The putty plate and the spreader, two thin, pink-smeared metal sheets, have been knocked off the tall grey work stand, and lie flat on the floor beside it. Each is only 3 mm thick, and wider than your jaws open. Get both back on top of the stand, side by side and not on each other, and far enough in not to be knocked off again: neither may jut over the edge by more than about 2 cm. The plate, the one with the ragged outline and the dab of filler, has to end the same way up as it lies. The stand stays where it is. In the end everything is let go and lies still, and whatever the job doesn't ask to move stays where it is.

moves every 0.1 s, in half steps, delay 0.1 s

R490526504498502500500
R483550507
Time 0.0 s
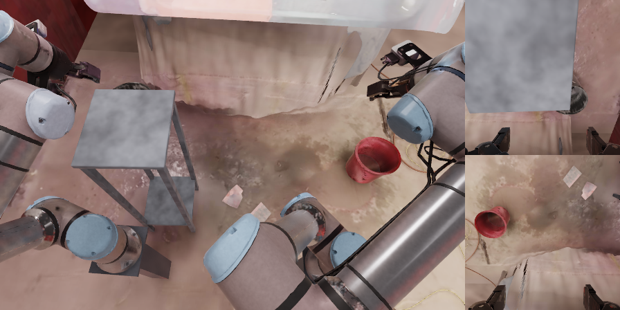C561 R601642373505588548400501509088 L396644390501589546400498506088

R466600514494506503500
R453640520492508503500
R442672526490512504500
R434690528490512504500
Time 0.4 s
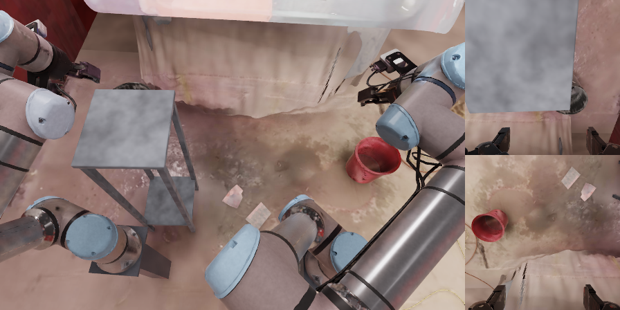C561 R596657375506589545401500512088 L396644390501589546400498506088

R430702530490514504500
R426706529490514504500
R426708529489514504500
R426710529489514504500
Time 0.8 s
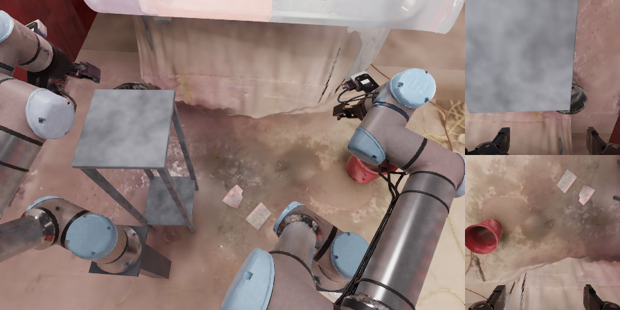C561 R589678379507591541401499517088 L396644390501589546400498506088

R426710527489514504500
R426710527489514504500
R424710528489514506500
R424710528489512506500
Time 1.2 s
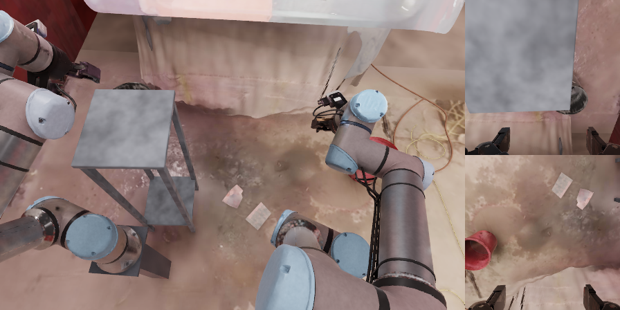C561 R581703383507593537403498523088 L396644390501589546400498506088

R423710526489512506500
R425710525489512504500
R425708525489514504495
R425710525490514504495
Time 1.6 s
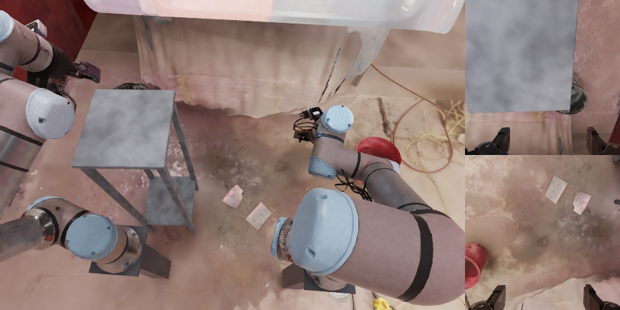C561 R572728387507595532404497528088 L396644390501589546400498506088

R425710525490514504494
R425710525490514504490
R425710525489514504500
R426710529489514504500
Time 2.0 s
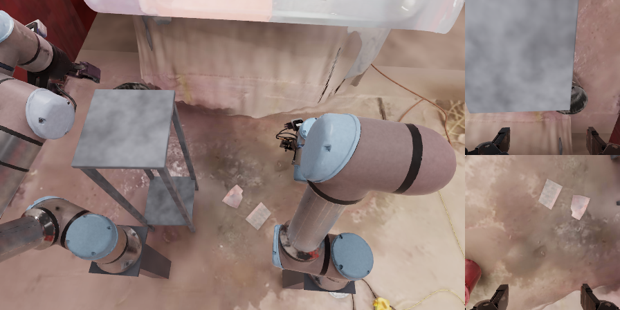C561 R563753390507596527406497534082 L396644390501589546400498506088

R428710529489514504500
R428712529489512504500
R428712527490512504500
R426712527490512504500
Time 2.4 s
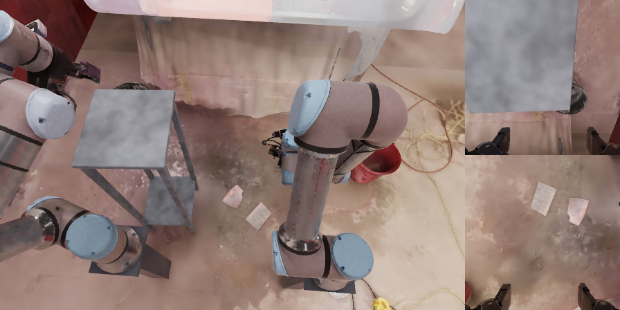C561 R554778394506597522408497539078 L396644390501589546400498506088

R426712527490514504500
R426712527489514506500
R426712527489514506500
R428712529489514506500
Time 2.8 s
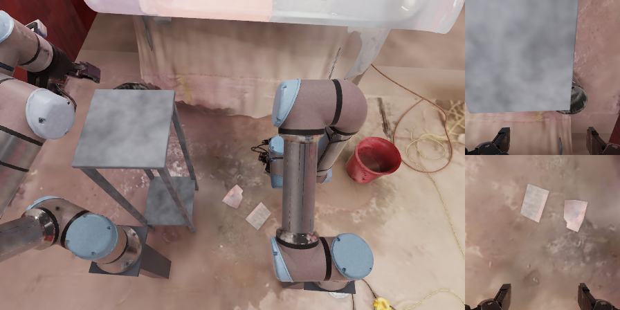C561 R546803398505598518410497544078 L396644390501589546400498506088

R426712529489514504500
R426710529489514504500
R426712527489512504500
R428712527489512504500
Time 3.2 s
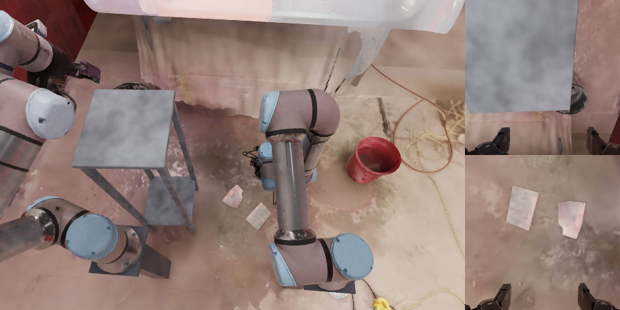C561 R536831402504599512413498550078 L396644390501589546400498506088

R428712527489512504500
R427712525489514504500
R427710525489514504500
R425710525489514506500
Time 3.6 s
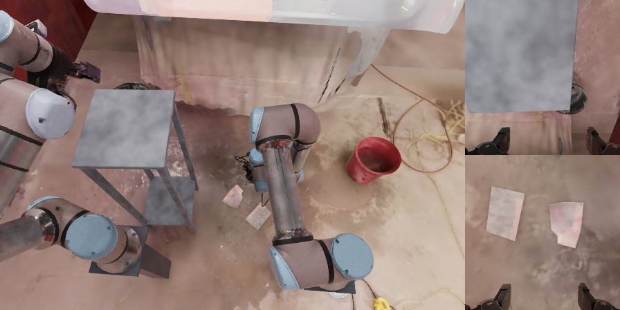C561 R528853405503600508416498554078 L396644390501589546400498506088

R426710527489514506500
R426710527489514506500
R431694524490512504500
R437680521490512504500
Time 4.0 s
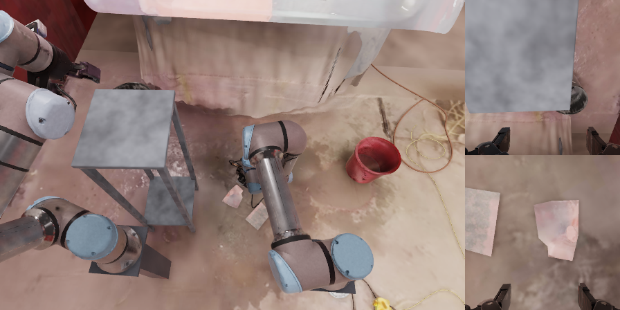C561 R519878409501600504419499559078 L396644390501589546400498506088

R448648517492510503500
R460622513494508503500
R473582507496504501500
R482552503
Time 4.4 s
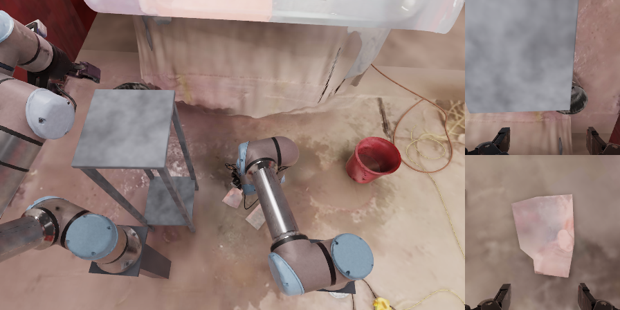C561 R513895412500600501421500562078 L396644390501589546400498506088

R490528500
R496516499
R498508498
R500506498
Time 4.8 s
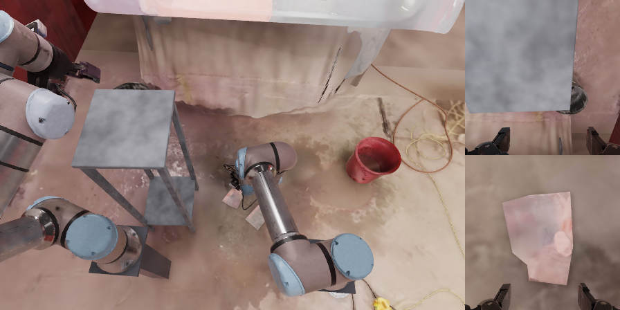C561 R512898412500600500422500562078 L396644390501589546400498506088

hold
hold
hold
hold
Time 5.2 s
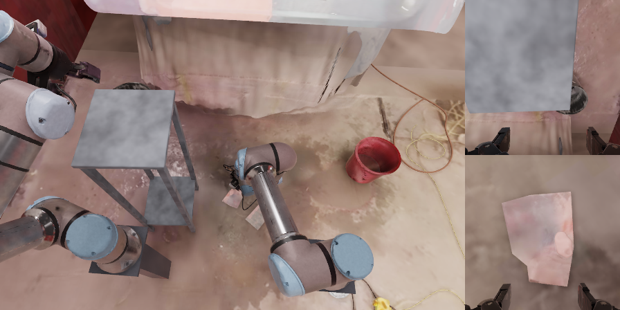C561 R512899412500600500422500562078 L396644390501589546400498506088

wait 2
R496510501
R490524502
R486542500
R482556501
R484556501
R488554502
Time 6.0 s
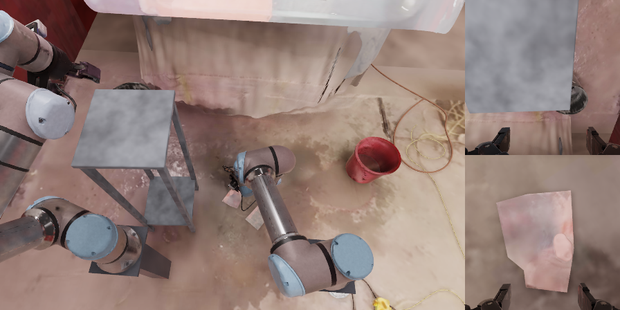C561 R510905412500600500422500562078 L396644390501589546400498506088

R492542501
R496534501
R498522500
R500514500
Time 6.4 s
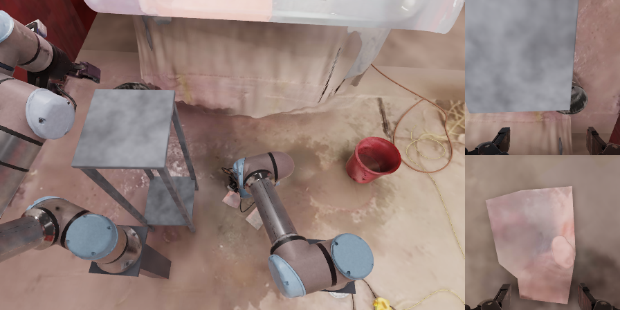C561 R510909412500600500422500562078 L396644390501589546400498506088

R500508500
R500504500
hold
hold
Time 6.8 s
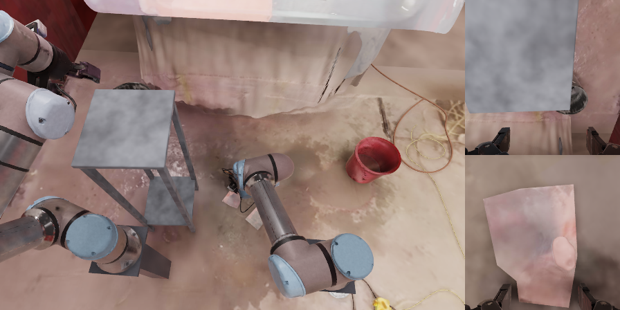C561 R510910412500600500422500562078 L396644390501589546400498506088

hold
R500500500500500500493
R498500500500500500493
R498500500500500500486
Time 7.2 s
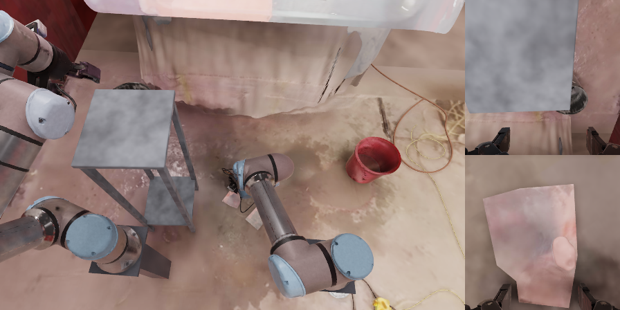C561 R510910412500600500422500562078 L396644390501589546400498506088

R498500500500500500486
R500500500500500500491
R500500500500500500492
hold
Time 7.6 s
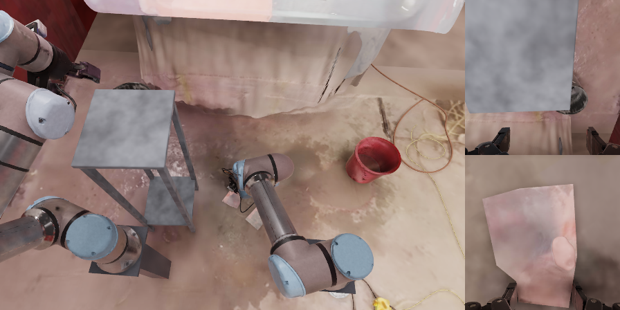C561 R510910412500600500422500562064 L396644390501589546400498506088

hold
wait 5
R500500500500500500489
R500500500500500500489
R500500500500500500489
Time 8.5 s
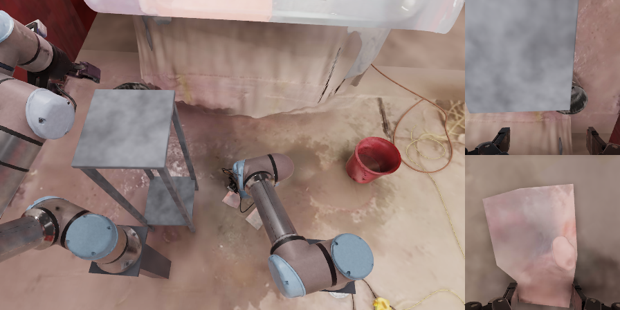C561 R510910412500600500422500562064 L396644390501589546400498506088

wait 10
R500488500
R500478500
R500450500
R499424504
R498386502500502502490
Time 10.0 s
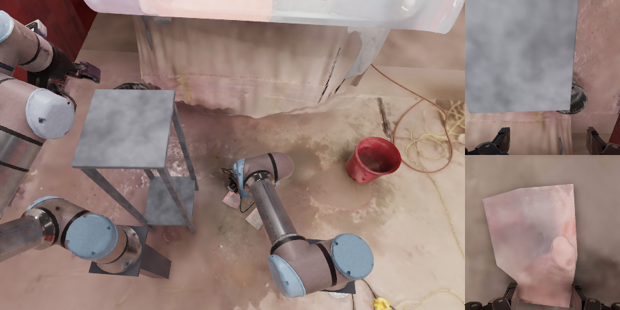C561 R510907411500600500422501562064 L396644390501589546400498506088

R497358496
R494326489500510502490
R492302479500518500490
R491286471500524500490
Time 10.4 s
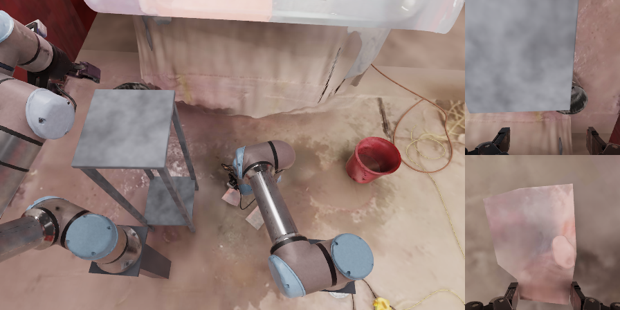C561 R509890410500600499423500564057 L396644390501589546400498506088

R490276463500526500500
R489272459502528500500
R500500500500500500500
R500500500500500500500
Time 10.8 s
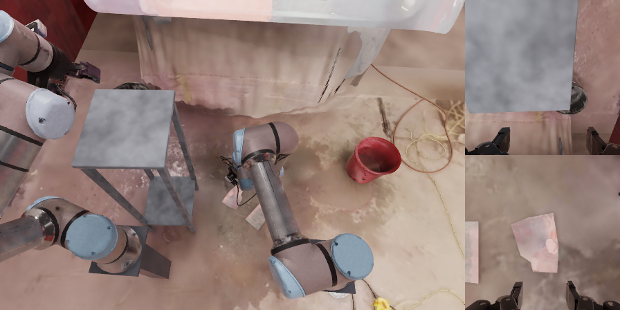C561 R508865406500600499430500571053 L396644390501589546400498506088

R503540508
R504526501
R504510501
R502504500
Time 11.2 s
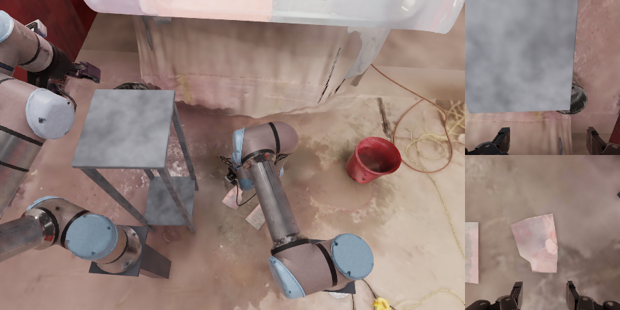C561 R508870407500600499428501570053 L396644390501589546400498506088

hold
hold
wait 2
R501522504500498500505
R501546506500496500505
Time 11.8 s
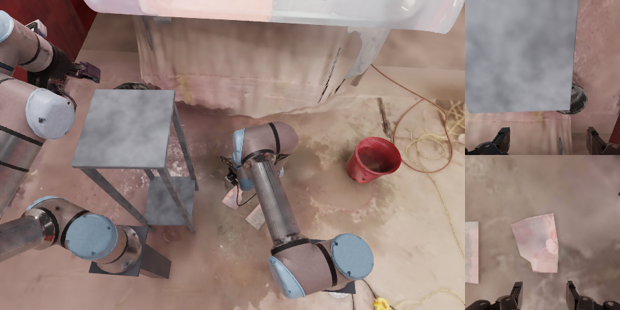C561 R508871407500600499428501570053 L396644390501589546400498506088

R504590510500490500513
R506628511500486500513
R506644513500484500516
R506648513500484500515
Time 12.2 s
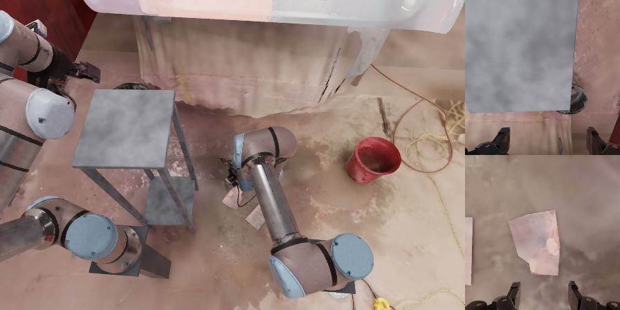C561 R509882409500600499426501567064 L396644390501589546400498506088

R506628511502486500512
R503608508502488500510
R503574506500492500500
R503546504
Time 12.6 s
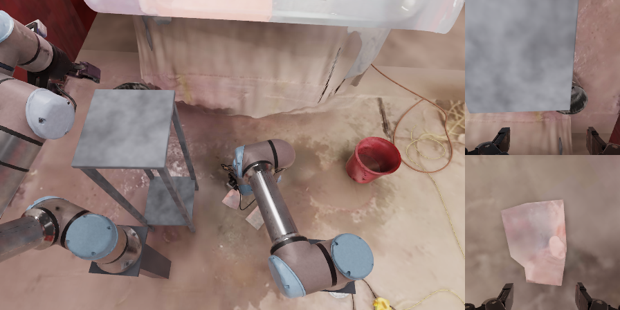C561 R509898410500600499422500562075 L396644390501589546400498506088

R502524502
R500512500
R500506500
hold
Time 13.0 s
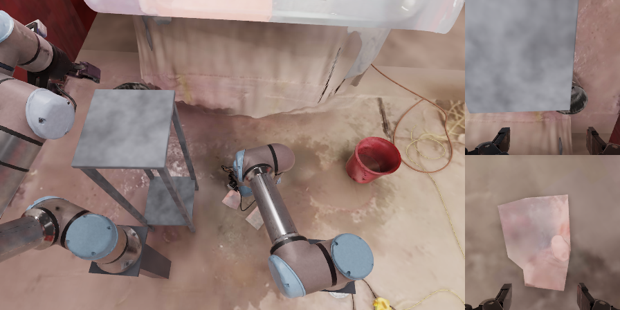C561 R510900410500600499421501562076 L396644390501589546400498506088

hold
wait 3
R498508500
R498520500
R496536501
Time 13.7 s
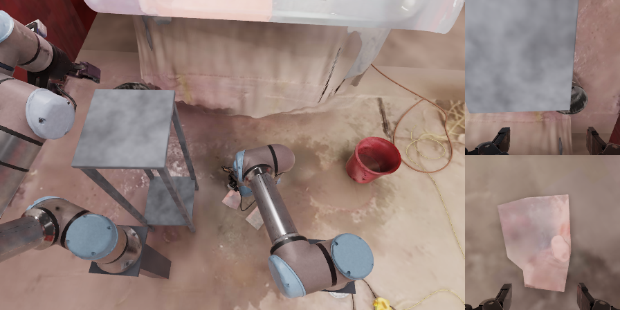C561 R509901410500600499421501562076 L396644390501589546400498506088

R496550501502500500500
R496552501
R498548500
R498538498
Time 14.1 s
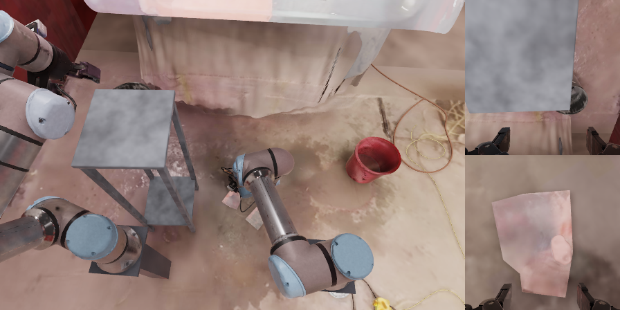C561 R509907410500600500421500562076 L396644390501589546400498506088

R500530498
R500520498
R500514498
R498508500
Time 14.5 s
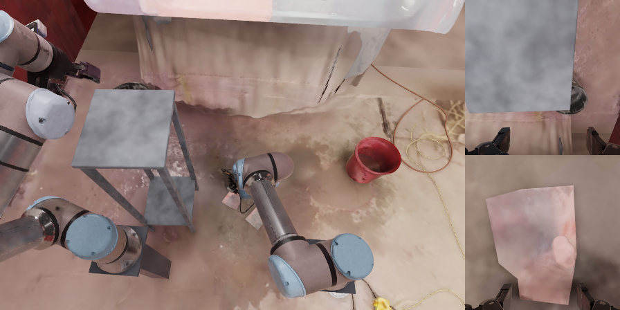C561 R509909410500600500421500562076 L396644390501589546400498506088

R498504500
hold
hold
hold
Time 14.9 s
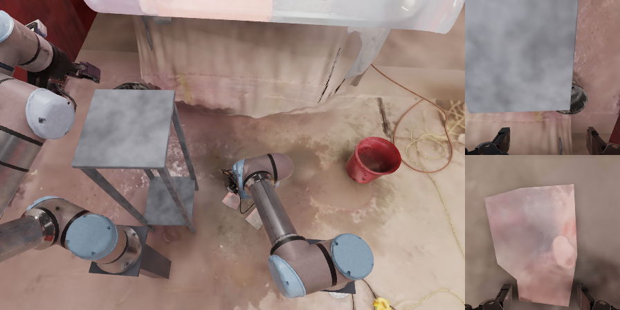C561 R509910410500600500421500562076 L396644390501589546400498506088

R500502498500500500494
R500502500500502500494
R500502500500502500487
R500502500500500500487
R500500500500500500492
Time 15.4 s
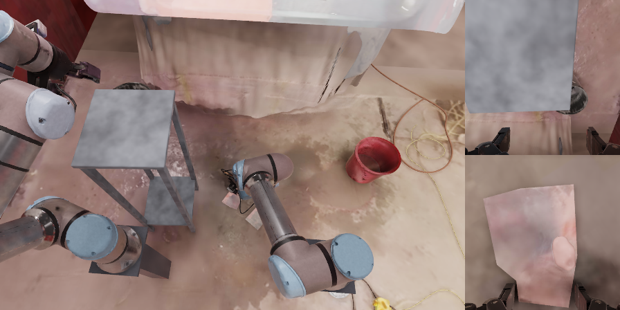C561 R509910410500600500422500562067 L396644390501589546400498506088

R500500500500500500493
hold
hold
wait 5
R500500500500500500489
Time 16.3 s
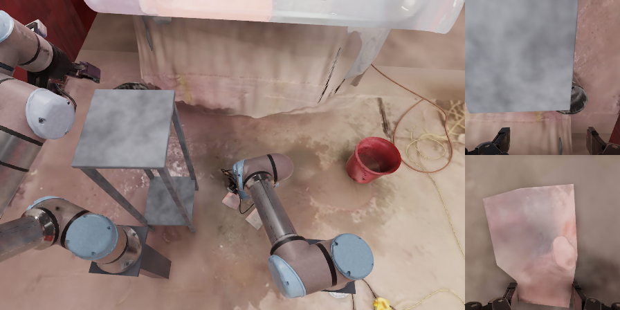C561 R509910410500600500422500562064 L396644390501589546400498506088

R500500500500500500489
R500500500500500500489
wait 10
R500494500
R500486500
R500478500
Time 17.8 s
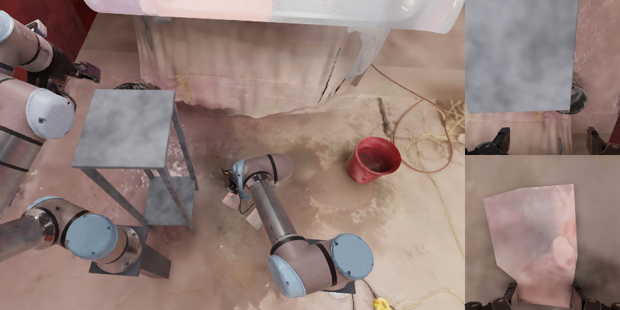C561 R509910410500600500422500562064 L396644390501589546400498506088

R498468502
R499472506
R499478504
R499486504
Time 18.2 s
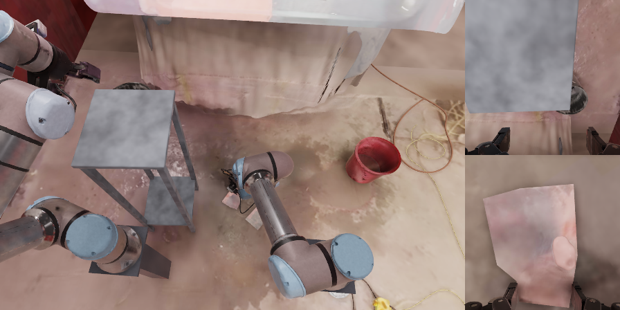C561 R509907410500600499422500562064 L396644390501589546400498506088

R499492504
R499494506
R499496506
R499496504
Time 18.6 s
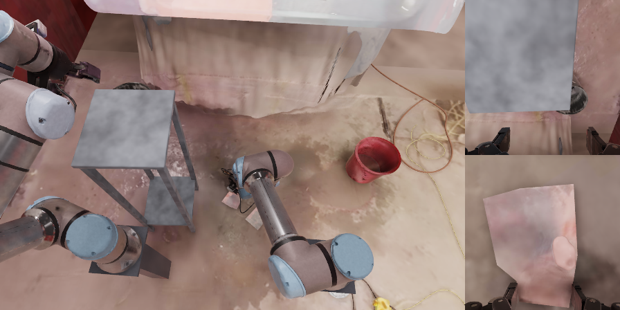C561 R509906410500600500422500562064 L396644390501589546400498506088

R499498504
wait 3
R500490500
R500478500
R500452500
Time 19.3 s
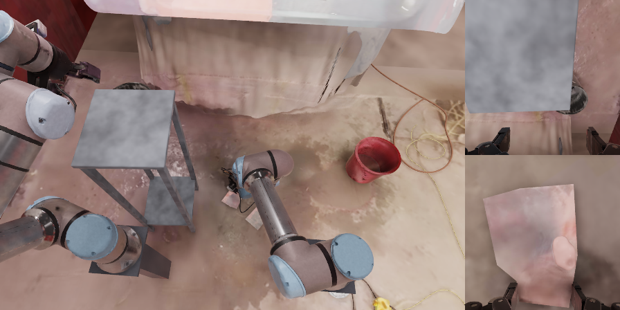C561 R509906410500600500422500562064 L396644390501589546400498506088

R500428498
R499392494
R498364490500504500490
R497332480500510500490
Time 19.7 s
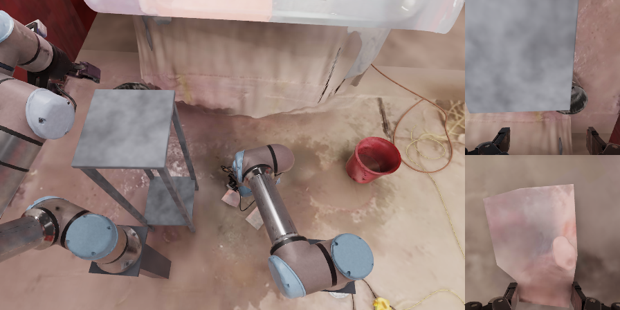C561 R509896410500600500422500562064 L396644390501589546400498506088

R493308473500518500490
R492292465500522500490
R490284457500526500490
R490280453500528500490
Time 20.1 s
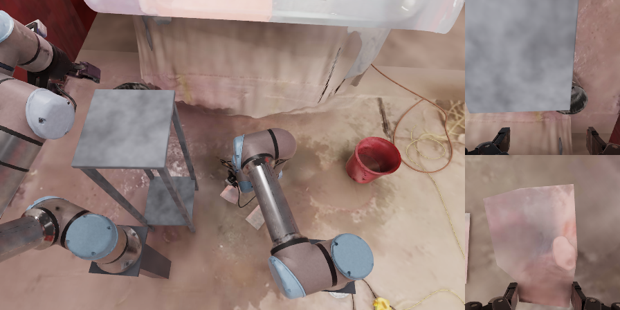C561 R508873408500600500426500568064 L396644390501589546400498506088

R489278451500528500490
R489276451500530500490
R489276451500530500490
R489276451500530500490
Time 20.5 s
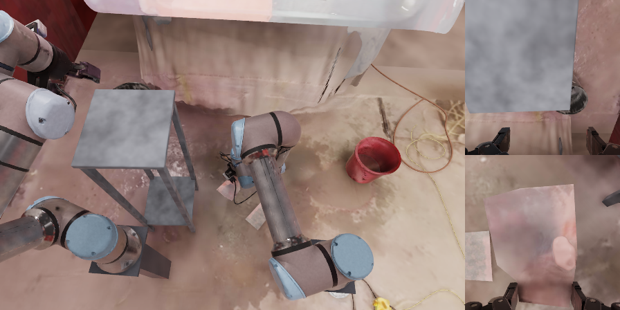C561 R506846403500600500435500576064 L396644390501589546400498506088

R491278449498530500490
R491278449498530500490
R491278449498530500490
R489278449498530500490
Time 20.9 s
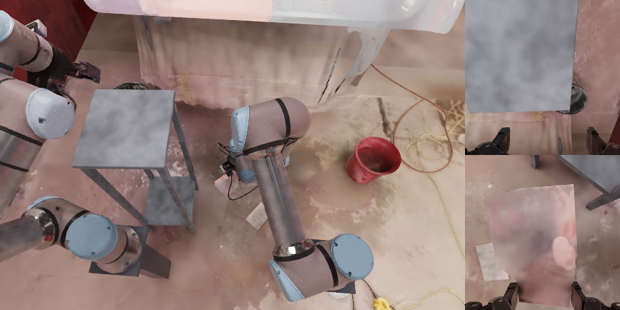C561 R505819398500600500445500584064 L396644390501589546400498506088

R489278449500530500490
R489278449500530500490
R489278449500530500490
R491280449500530500490
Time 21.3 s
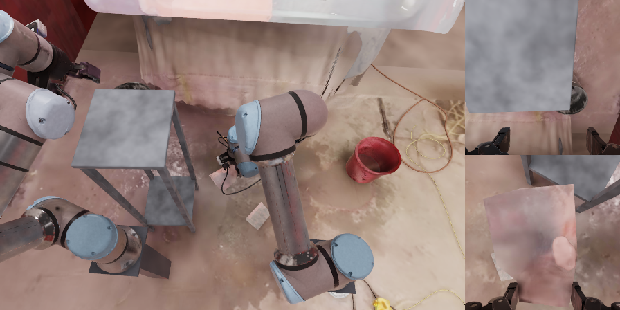C561 R504792392500600500456500590064 L396644390501589546400498506088

R491280449500530500490
R491280449498530500490
R491280449498530500490
R491278449498528500490
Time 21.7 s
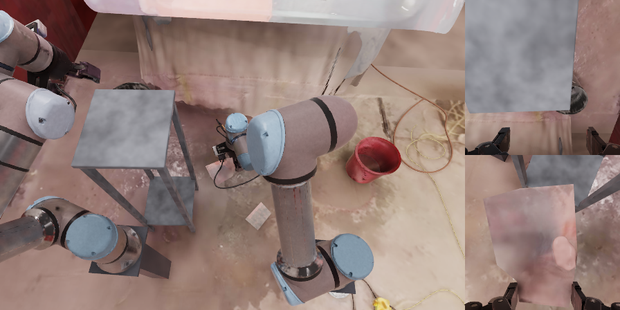C561 R502765387500600501467499595064 L396644390501589546400498506088

R491278449498528500490
R491278449500528500490
R489278449500530500490
R489276451500530500490
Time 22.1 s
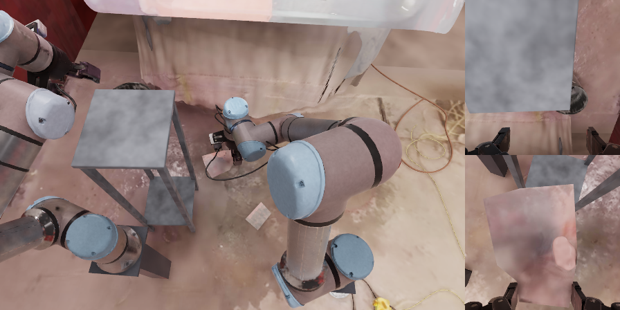C561 R501739381499600500479500598064 L396644390501589546400498506088

R489276451500530500490
R489276451500530498490
R489276451500530498490
R489276451500530500490
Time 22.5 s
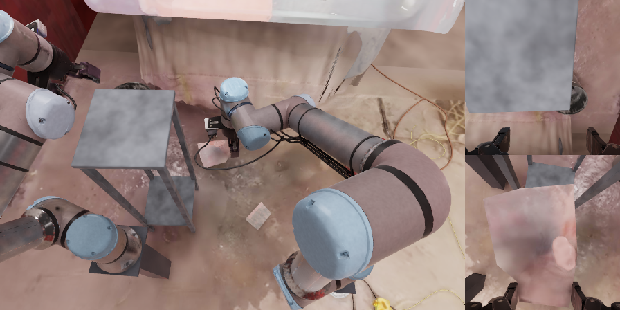C561 R499712376500600500491500600064 L396644390501589546400498506088

R489276451500530500490
R473282452500530500490
R459288452500530500490
R410338459499524496490
